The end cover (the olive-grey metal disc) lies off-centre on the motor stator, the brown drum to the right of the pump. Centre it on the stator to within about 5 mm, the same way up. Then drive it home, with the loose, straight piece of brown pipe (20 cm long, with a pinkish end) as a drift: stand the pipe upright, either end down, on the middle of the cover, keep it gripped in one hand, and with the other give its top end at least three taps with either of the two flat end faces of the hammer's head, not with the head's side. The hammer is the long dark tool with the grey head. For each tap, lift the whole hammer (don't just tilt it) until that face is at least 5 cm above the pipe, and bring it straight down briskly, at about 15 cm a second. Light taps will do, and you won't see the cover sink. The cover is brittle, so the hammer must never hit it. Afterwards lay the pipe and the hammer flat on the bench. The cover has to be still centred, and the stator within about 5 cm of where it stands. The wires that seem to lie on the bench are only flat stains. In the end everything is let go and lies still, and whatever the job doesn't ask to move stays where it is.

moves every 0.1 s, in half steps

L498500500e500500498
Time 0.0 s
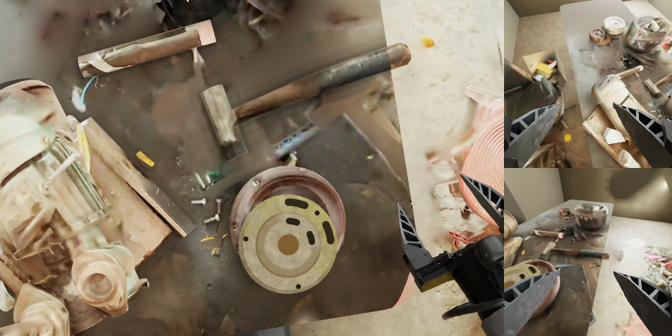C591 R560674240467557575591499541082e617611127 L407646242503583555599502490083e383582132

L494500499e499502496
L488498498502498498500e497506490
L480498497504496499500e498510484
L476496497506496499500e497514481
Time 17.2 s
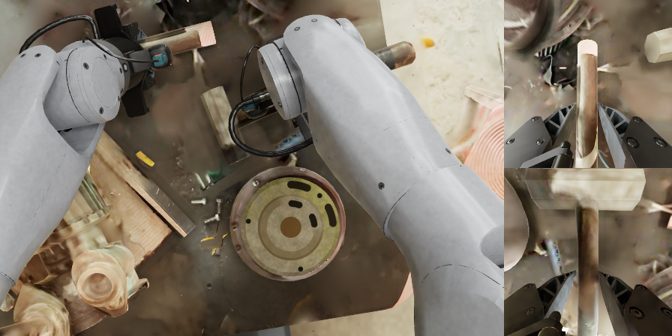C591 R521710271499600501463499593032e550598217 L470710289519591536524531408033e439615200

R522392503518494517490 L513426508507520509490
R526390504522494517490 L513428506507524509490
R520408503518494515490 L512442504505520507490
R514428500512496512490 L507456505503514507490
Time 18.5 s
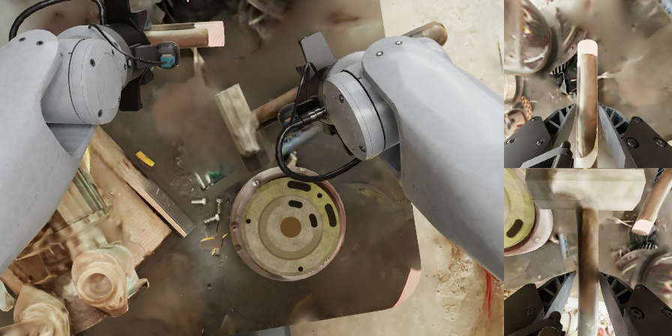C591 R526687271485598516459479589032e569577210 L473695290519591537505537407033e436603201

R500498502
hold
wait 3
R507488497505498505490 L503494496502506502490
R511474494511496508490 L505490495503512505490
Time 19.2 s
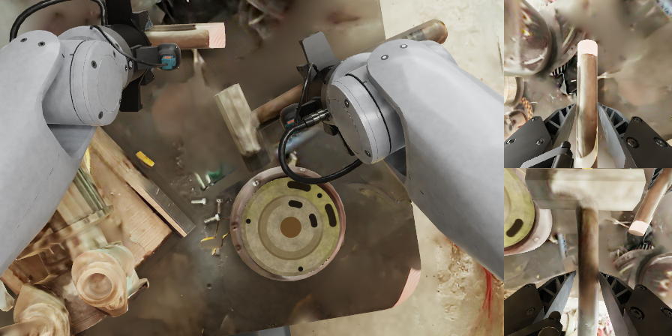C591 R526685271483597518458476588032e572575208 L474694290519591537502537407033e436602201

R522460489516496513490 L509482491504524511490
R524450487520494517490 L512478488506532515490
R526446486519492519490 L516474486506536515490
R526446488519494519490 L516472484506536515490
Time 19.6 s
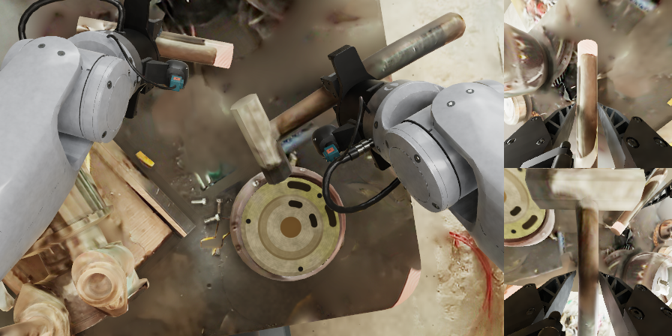C591 R531676269472591530457460581032e585571199 L476690288518591537477540411033e436596200

R526446488520494517490 L512472486508536517490
R524446485520494517490 L514472486508536517490
R522446487519494519490 L516474486508536515490
R524446487519494519490 L516472486508536515490
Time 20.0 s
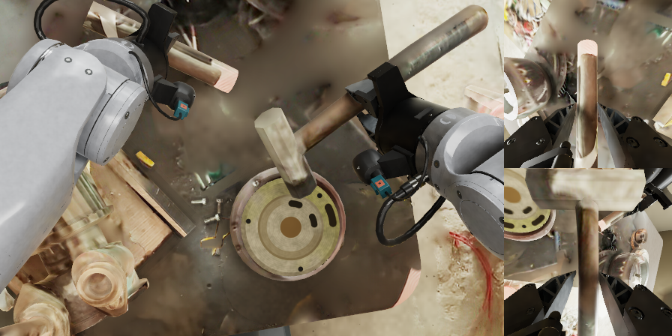C591 R535667266461584539457447573032e597570189 L479685285518591537454541421033e436590200

R524444489521494519490 L514474484508536517490
R522444489521494519490 L514472486508536517490
R520444489521492521490 L516472486508536515490
R520442489521492521490 L516472486508534515490
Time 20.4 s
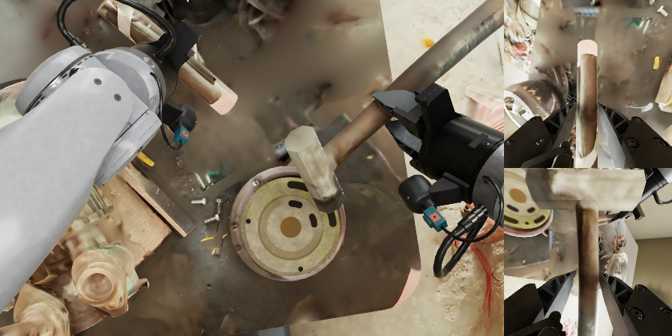C591 R541656263448571548461431560032e610576173 L482679282516591537428537441033e438583199

R522440489521494521490 L514474484506536515490
R520438491521494521490e548586422 L514474486506536517490
R515436492521494521490e530546436 L514474486508534517490
R511430494525492524490 L519474483508536515490
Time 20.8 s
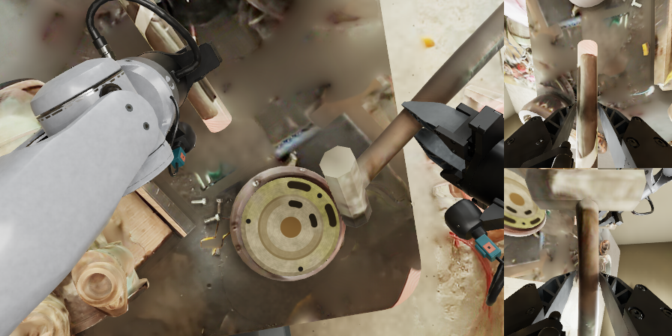C591 R545646260437556553469418549032e617586160 L486674279516591537411530464033e440576197

R515432492524492518490 L522480473508536515490
R522446491520494513490 L523482467508536515490
R512458490518494513490 L528486460506536515490
R504464488516496513490 L526486461508536517490
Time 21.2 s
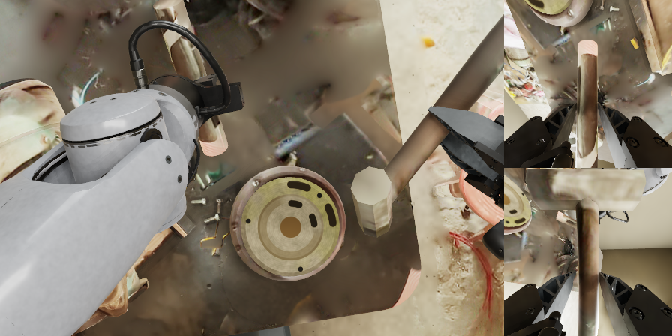C591 R548636259429541557476409535032e616579154 L491671272515591538403520490033e442570194

R500464488514494512490 L526486461508536517490
R498464486514494512490 L528486460506536515490
R499464490514496512490 L528486462506536515490
R500464488514494512490 L528486462508536515490
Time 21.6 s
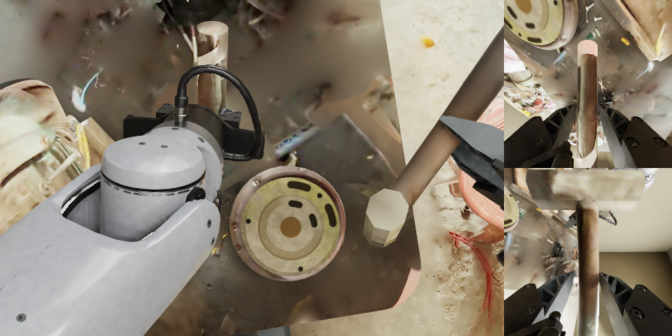C591 R547630256423529557482405524032e616577152 L496668265515591539402509517033e445564192

R498464488516494514490 L530486460510534514490
R499466490516494514490 L530488458510532512490
R500466488514494512490 L532490458518526501490
R501464490514496514490 L535492457524522489490
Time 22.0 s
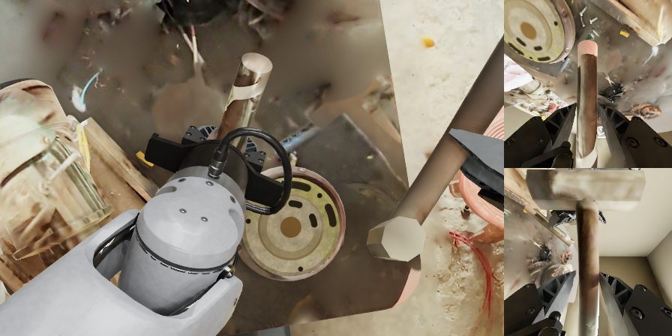C591 R547623254419516556490401513032e617578150 L503666257520587546408501538033e446559188

R501462490516496514490 L532496448527520484490
R501464490516494514490 L532496448527518480490
R497466490514494514490 L530498448527518480490
R497466492514496512490 L530500448527516480490
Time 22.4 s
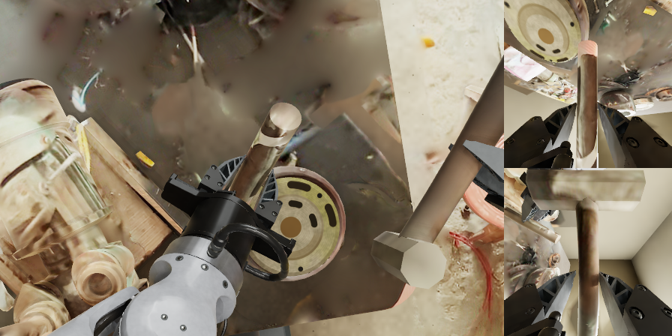C591 R547617252416504554498400503032e617579149 L509664249536573558413504550033e442557187

R481476493509496509490 L530502446527516482490
R466484495505498507490 L528504446527518482490
R453488493 L530504446527518482490
R452490495 L526508449523514483490
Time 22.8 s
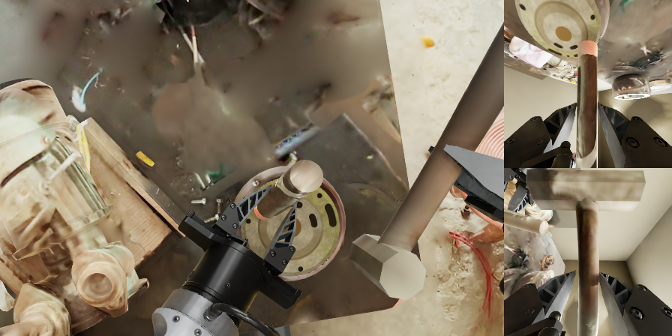C591 R541614251415499553501400499032e617581150 L517662239555551567422503562033e445561190

R466492495 L517510464514510490490
R472494496e499496508 L509510469511508492490e507530519
R474496498e499496508 L506504473514508490490e501534520
R472498496 L505508468510508489490
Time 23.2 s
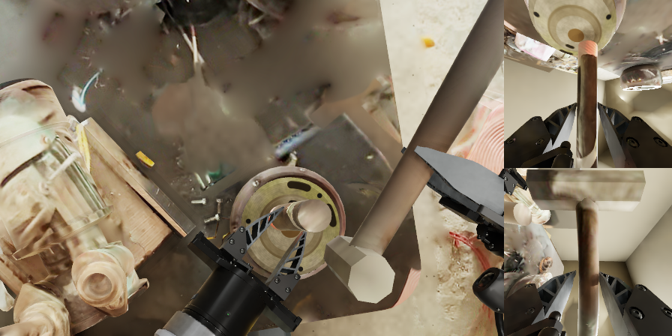C591 R535614251415498553501400498032e617581151 L520663233563539567426501568033e449566193

R476498497 L503506476509506493490
R482496495 L503506482505504495490e494526513
R486496496 L500506486503502496490e474528514
R486496498 L497504492503500494490
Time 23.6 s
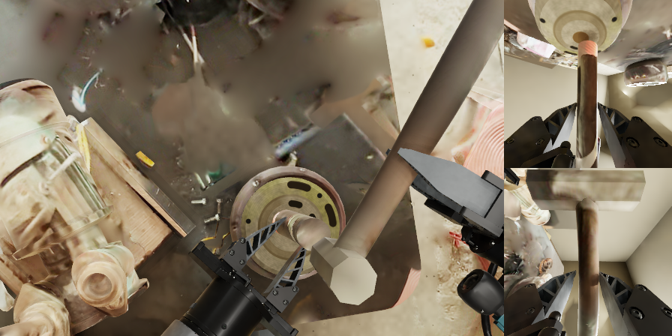C591 R533614250415498553501400499032e618582152 L520663230566534567429500570033e449570195

R486496498 L500504488
R486496498 L500504488503502496490e476524509
R486498498 L500502488503502496490e464530511
R486496496 L497504492501500494490
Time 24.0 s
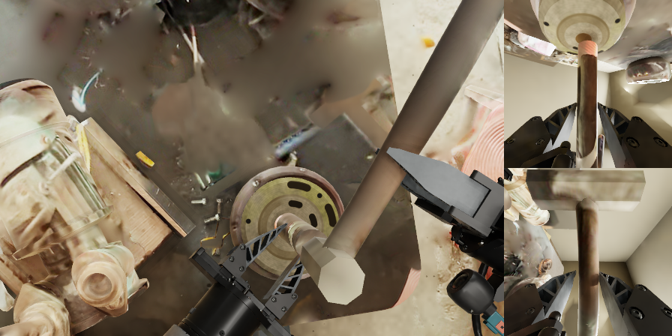C591 R530614250415498553501400499032e618583153 L520664228568531567430499571033e446574197

R490496497 L499502494
R496496497 L498502498e488510502
Le486508502
hold
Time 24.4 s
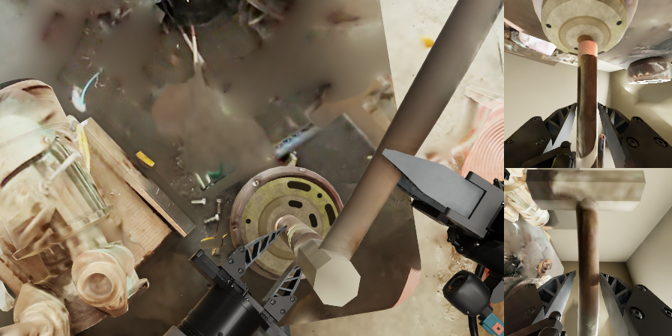C591 R530613250415498553501400499032e618584153 L520664228568530567430499572033e444575197

hold
hold
hold
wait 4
L502508498
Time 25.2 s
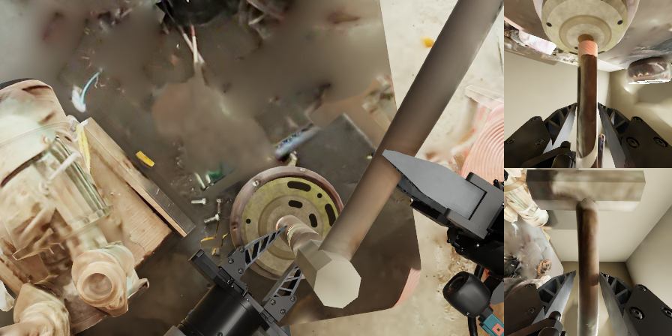C591 R530613250415497553502400499032e618583153 L520664228568530567430500571033e444576197

L505514497500500502490
L507516497e475530506
L506514499e461534506
L500510502
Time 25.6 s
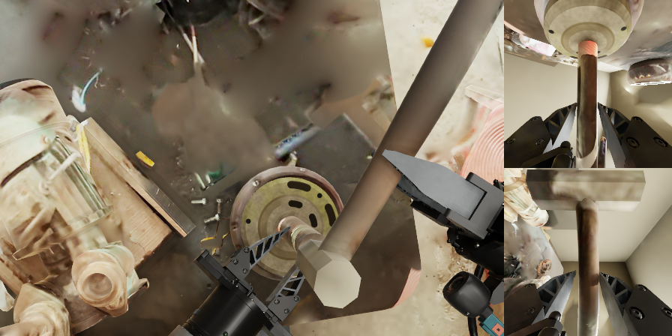C591 R530613250415497553502400499032e618583153 L521666227568531566430499572033e441580198

L500510502
L500510500e465530501
L498512500e458536500
L496510501
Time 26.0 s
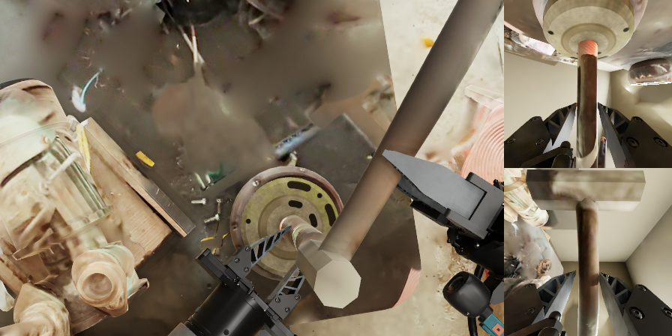C591 R530613250415497553502400499032e618583153 L522667227569529567430500572033e435585199

L496510499
L496508497
L496508497
L496508497
L496508497
L496508497
L496508497
R506520503 L496508497
R514540504 L496508497
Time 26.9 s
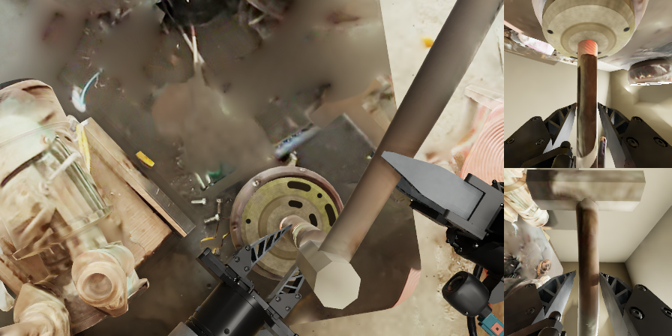C591 R530615250415497552502400498032e618585153 L522667228568529567430500572033e435586199

R514564504 L496508497
R508572503 L496508497
R502578502 L496508497
R502578502 L496508497
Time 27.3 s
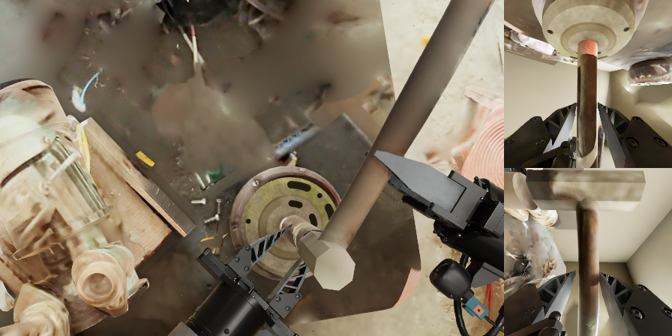C591 R531628250415497552502400498032e619590156 L522667228568529567430500572033e435586199

R502510502 L496508497
R500446502 L496508497
R500402500 L496508497
R500400498e487426478 L496508497
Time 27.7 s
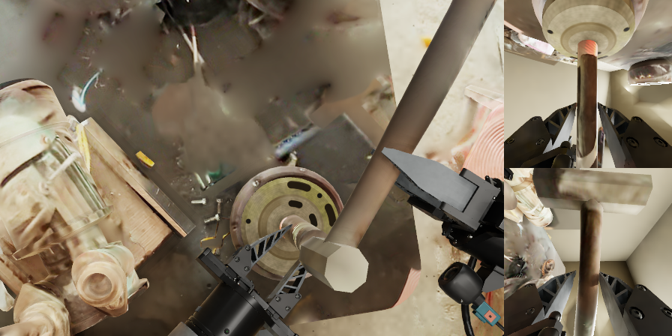C591 R532618251415497553504400500032e619587155 L522667228568529567430500572033e435586199

R500460498e491460493 L496508497
R500524498 L496508497
R500570500 L496508497
R501572504 L496508497
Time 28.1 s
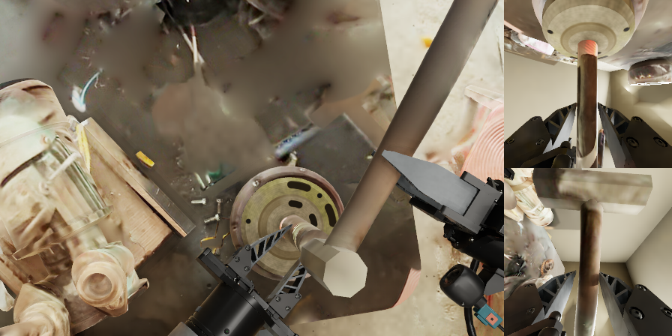C591 R531622250415498552502400498032e618586155 L522667228568529567430500572033e435586199

R502578502 L496508497
R502576500 L496508497
R502508502 L496508497
R502440502 L496508497
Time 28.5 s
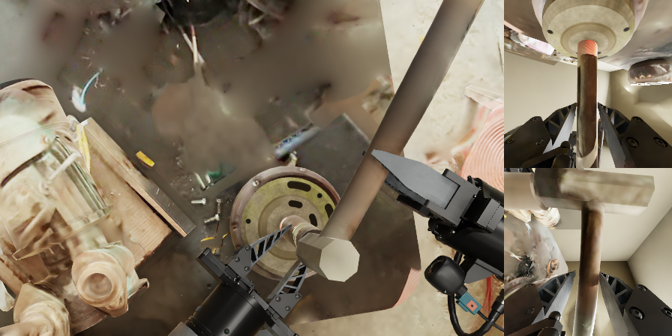C591 R532631250415498553503400500032e619592158 L522667228568529567430500572033e435586199

R500402500 L496508497
R498400498e483418479 L496508497
R500462498e489456494 L496508497
R500526498 L496508497
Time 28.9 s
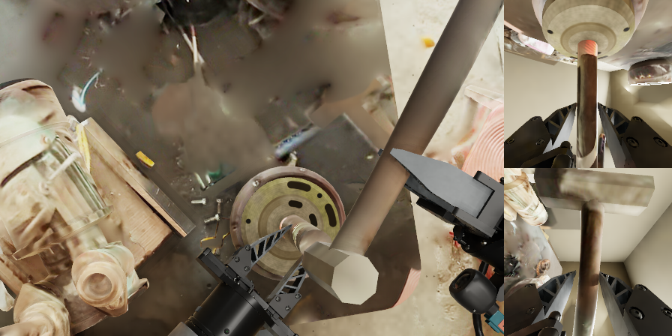C591 R531615250415497552502400498032e617581155 L522667228568529567430500572033e435586199

R502572500 L496508497
R503572505 L496508497
R502578502 L496508497
R502578502 L496508497
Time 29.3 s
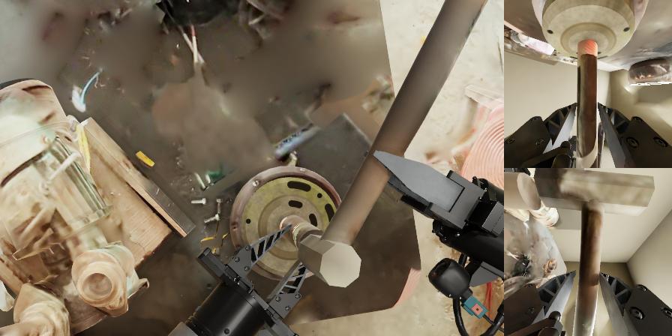C591 R531628250415498552501400498032e618589158 L522667228568529567430500572033e435586199

R502508502 L496508497
R502438502 L496508497
R500400500 L496508497
R498398498 L496508497
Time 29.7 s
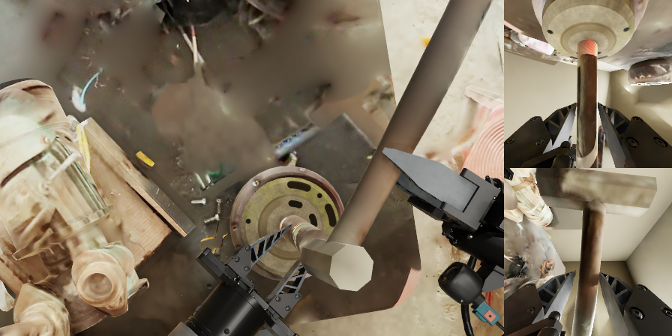C591 R532619251415497553504400500032e618584156 L522667228568529567430500572033e435586199

R500462498e489454494 L496508497
R500524498e498498512 L496508497
R502574500 L496508497
R504576503 L496508497
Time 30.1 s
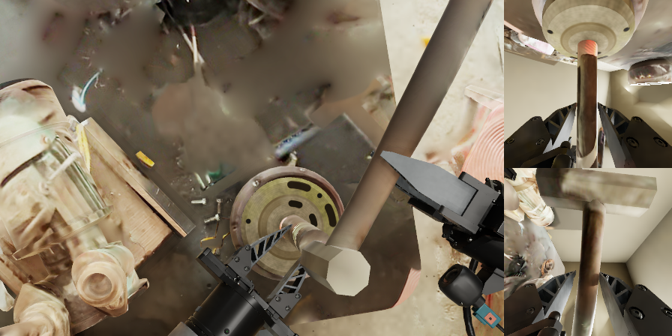C591 R531622250415498552501400498032e617583157 L522667228568529567430500572033e435586199

R504578503 L496508497
R502578502 L496508497
R502506502 L496508497
R502436502 L496508497
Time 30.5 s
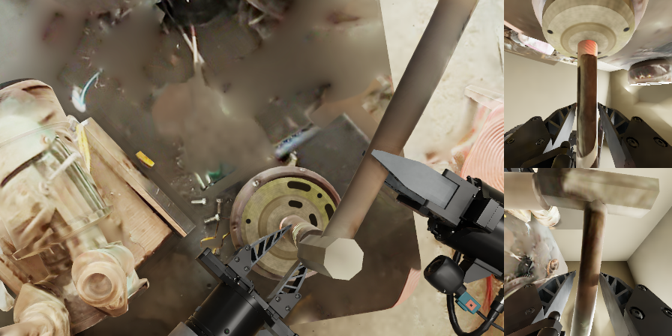C591 R532629250415497553503400500033e618589159 L522667228568529567430500572033e435586199

R500400500 L496508497
R498396500 L496508497
R498438498e482438487 L496508497
R500478498e488468498 L496508497
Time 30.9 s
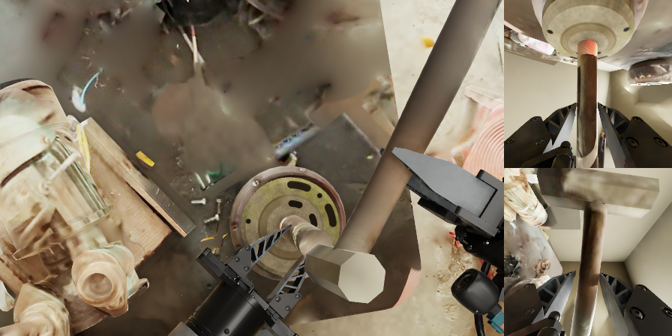C591 R531613250415496553503400498033e615576155 L522667228568529567430500572033e435586199

R502508500 L496508497
R502504502 L496508497
L496508497
L496508497
L496508497
L496508497
L496508497
L496508497
R506502501 L496494499497498504490
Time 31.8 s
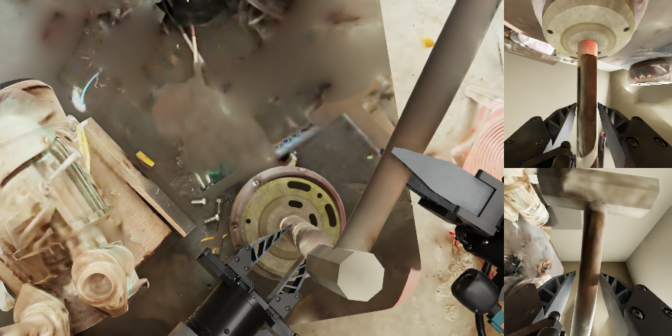C591 R532614250415497553502400499033e615574156 L522667228568530567430500571033e434585198

R514504504498500498490 L496482499
R527506508495502495490 L491472517491496509490
R537508511493502493490 L493464535484492510490e459454474
R540508514495502493490 L484464552482486512490e456456471
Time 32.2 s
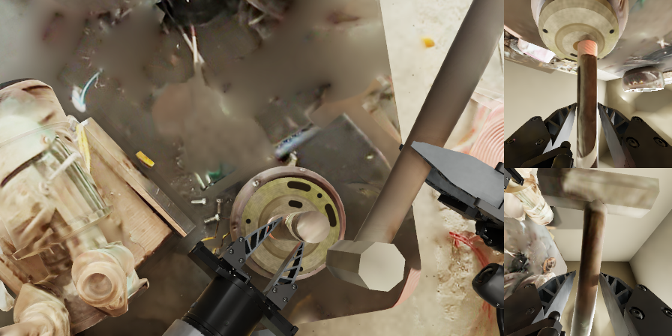C591 R536615251415501553500400502033e614573155 L519666230563541566427500569033e431580196

R540508516495504493490 L478476555476482513490
R540510514493504493490 L471484558475482517490
R541510512493502493490 L471482558475482517490
R534516515491504491490 L470484556476482515490
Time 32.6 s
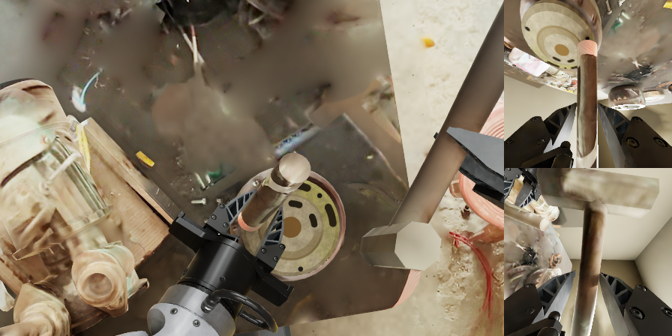C591 R543616254416507554495400506033e613570155 L512666239547563562419504558033e426573191

R524522516490504488490 L471484558478482515490
R504532515488504486490 L469488558475482517490
R494540515484504484490 L471488558475482517490
R486546514483504481490 L471488560477482517490
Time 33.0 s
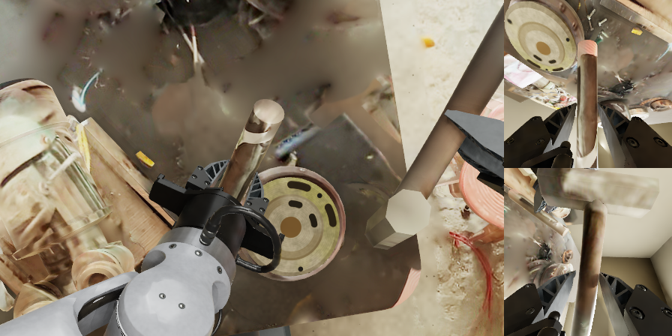C591 R545624258420523556484403517033e611568158 L504667249528582550410503544033e428569190

R484546514483504481490 L469490560477482517490
R482546512483504481490 L472492556478480511490
R482546512483504481490 L474494555481476505490
R482548512481504481490 L477504547486470496490
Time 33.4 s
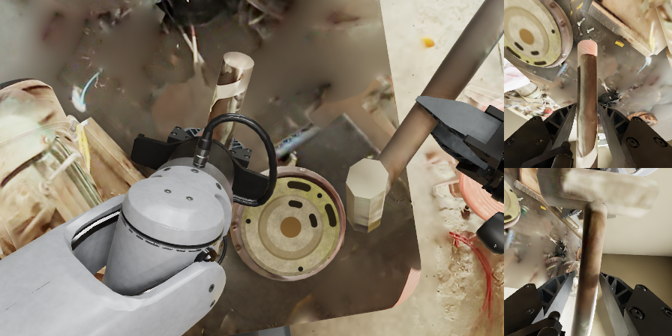C591 R543633261426539555473408529033e608564163 L497667259515591538404503529033e433570193

R482548512481504481490 L479508543492466489490
R484548514483504481490 L478512537494464485490
R486548514483504481490 L478510539494462485490
R486550514483504481490 L478510539494462483490
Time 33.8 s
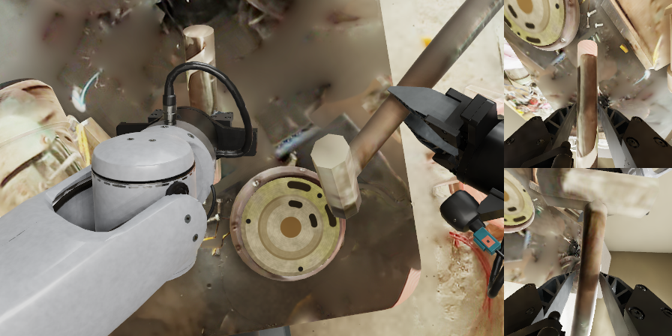C591 R539642264434555551463417541033e602561171 L493671265514592536401514503033e433575195

R486548514483504481490 L478508539494464483490
R484548514481504479490 L476510537492464485490
R484550514481502479490 L476508541494462485490
R486548514483502479490 L478510541494462483490
